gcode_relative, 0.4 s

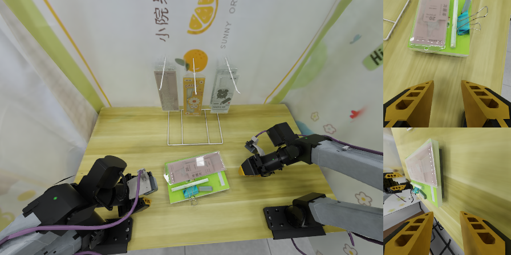R 150 -174 61, -8 70 -71, 11 -70 -70, 41. L 97 179 69, 15 -56 -81, -95 -30 3, 43. Camera -14 54 620, 56 -7 -83, -7 -100 3

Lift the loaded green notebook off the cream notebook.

T1 G91 G1 X-4.1 Y10.9 Z-8.0 A2.2 B1.3 C0.8 S39.9
T2 G91 G1 X-3.7 Y-10.7 Z-8.6 A-0.1 B-0.3 C-3.5 S42.2
